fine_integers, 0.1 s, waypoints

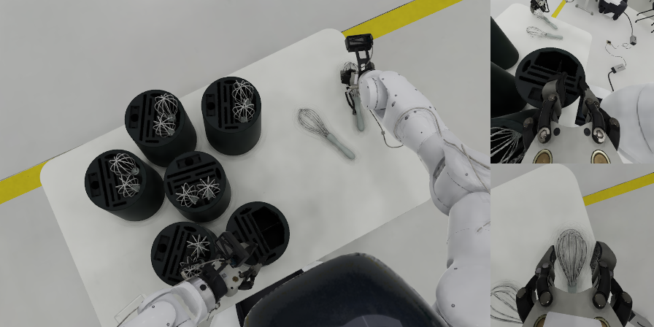R 570 -480 33, 56 -17 -81, -30 -95 0, 67. L 216 6 239, 15 -88 -45, -93 -28 23, 21. Camera 225 34 1227, 19 -9 -98, -42 -91 0
56980,-48039,3255,28718,-4404,9318,6747,21565,601,23924,18244,-11706,8932,2091

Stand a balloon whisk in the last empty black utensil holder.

57495,-48141,2509,28735,-4353,9392,6792,21686,904,23450,18424,-11704,8843,2150
